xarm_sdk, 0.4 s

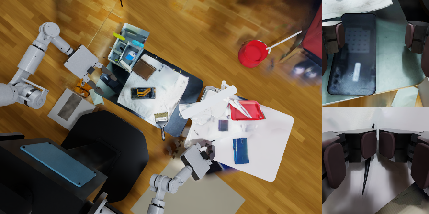R 428 -527 20, 62 -28 -74, -43 -90 -2, 13. L 394 211 36, -11 -73 -67, -99 17 -2, 102. Camera 346 -206 1420, 8 5 -100, 54 -84 0
right.set_servo_cartesian([427.8, -526.9, 20.0, -178.8, -42.7, -26.1])
right.set_gripper_position(111)
left.set_servo_cartesian([394.3, 211.2, 35.9, -178.2, -47.8, -101.0])
left.set_gripper_position(850)

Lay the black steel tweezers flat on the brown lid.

right.set_servo_cartesian([425.9, -527.0, 18.2, -178.6, -42.7, -26.2])
right.set_gripper_position(102)
left.set_servo_cartesian([394.3, 212.4, 33.4, -177.5, -47.5, -101.8])
